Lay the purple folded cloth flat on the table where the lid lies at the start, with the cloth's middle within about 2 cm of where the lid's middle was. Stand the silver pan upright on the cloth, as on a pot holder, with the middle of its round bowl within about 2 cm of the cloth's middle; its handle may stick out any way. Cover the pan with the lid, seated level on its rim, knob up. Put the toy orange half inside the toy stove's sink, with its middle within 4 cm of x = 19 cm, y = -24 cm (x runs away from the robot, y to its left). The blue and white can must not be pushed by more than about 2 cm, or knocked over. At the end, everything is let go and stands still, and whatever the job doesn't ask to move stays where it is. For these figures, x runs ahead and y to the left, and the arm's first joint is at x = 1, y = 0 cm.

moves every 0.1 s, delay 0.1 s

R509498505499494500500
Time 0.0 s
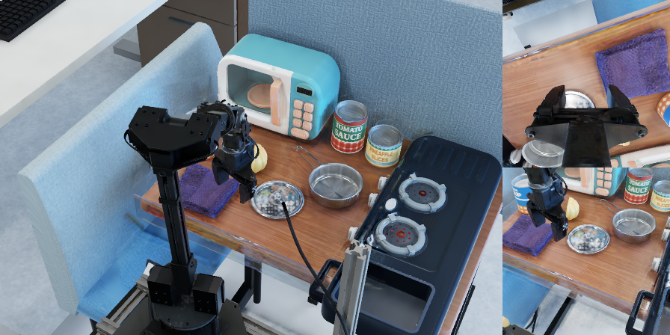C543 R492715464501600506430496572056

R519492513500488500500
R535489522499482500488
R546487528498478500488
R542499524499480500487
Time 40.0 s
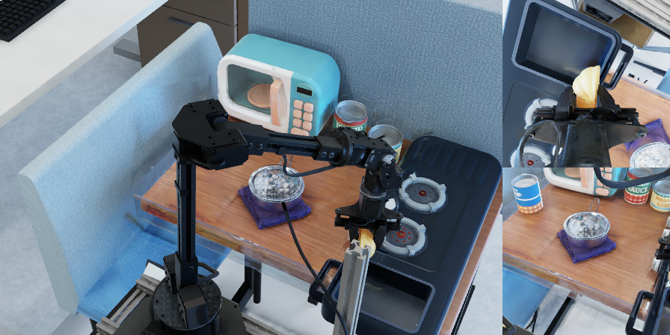C543 R546708420496599487400497508026

R516524467498503500490
R505532484
R500530495
R496526497
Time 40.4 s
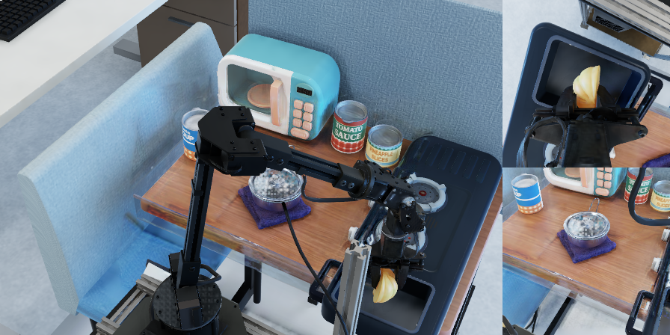C543 R551718413497599486401498510026

R498516499
R499510499
R500504499500501500525
R500501499500501500525
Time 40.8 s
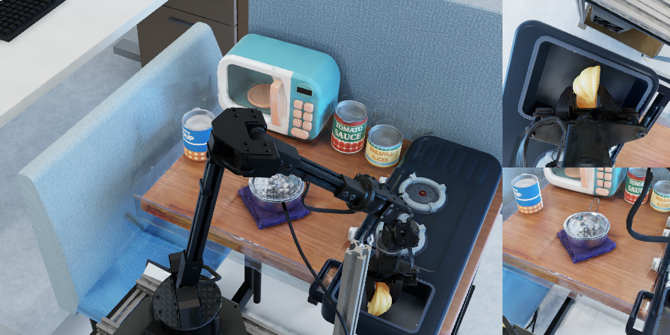C543 R550723412496599486401498510031

R501500498500501500518
hold
hold
hold
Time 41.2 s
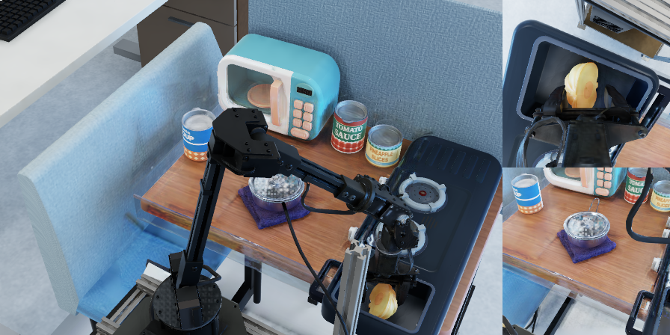C543 R550723412497599486401498510049

R501491500
R502483501
R504468502
R507456504
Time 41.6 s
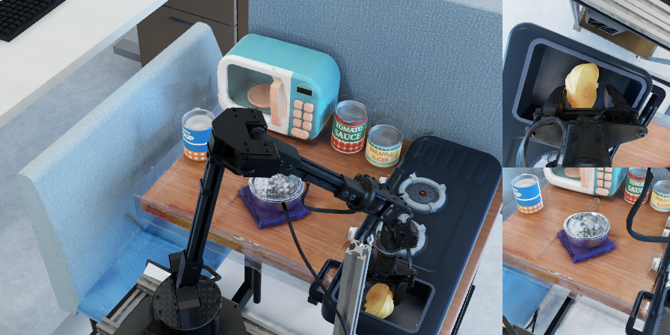C543 R549720412492598485401494511049

R505454508500500497500
R501458510
R497466515
R494473518
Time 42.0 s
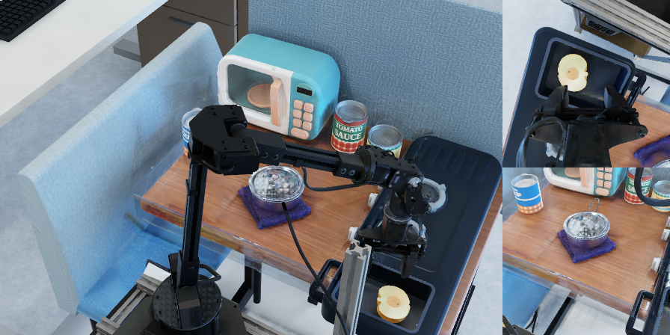C543 R550704415494599484401496512049

R493481516
R494485513
R496490508
R499494504
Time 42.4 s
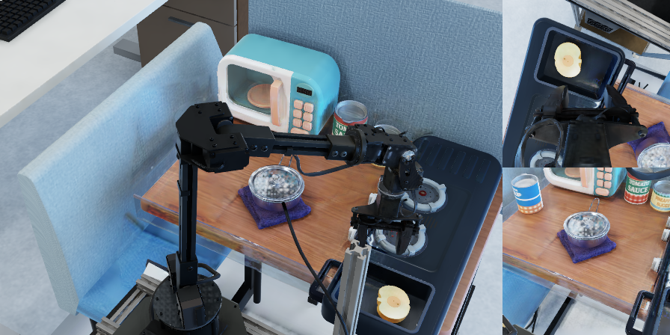C543 R548699419495598484401496511049

R500496503
R500496503
R499497503
R499497502
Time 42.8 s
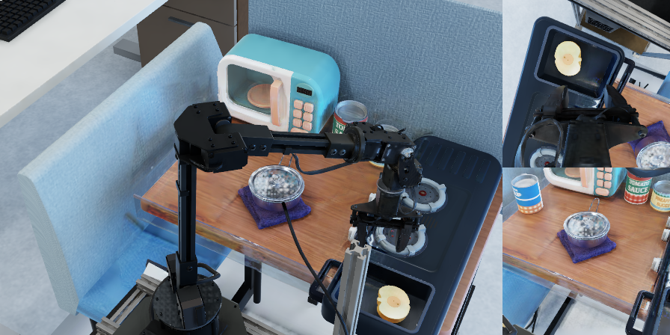C543 R548699419495599484401497511049

R499497503
R499497503
R499497502
R499497502
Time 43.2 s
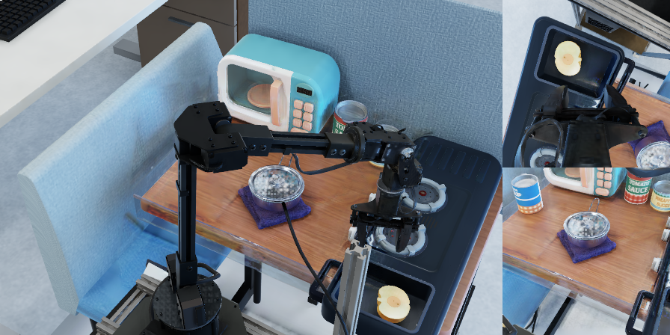C543 R548699419495599484401497511049

R500496503
R500496503
R500497502
R500497503
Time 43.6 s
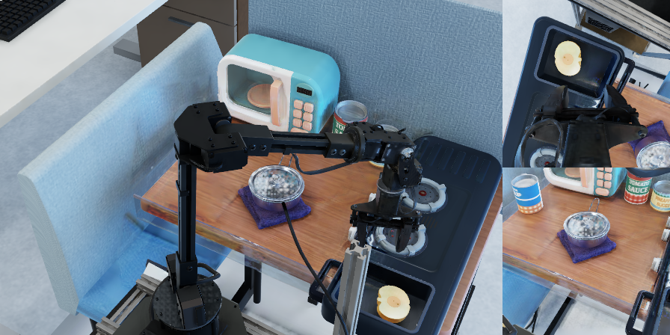C543 R548699419495599484401497511049

R499497502
R499496502
R500496503
R500497502
R499497503
R500497503
R500497502
R500497502
R499497503
done
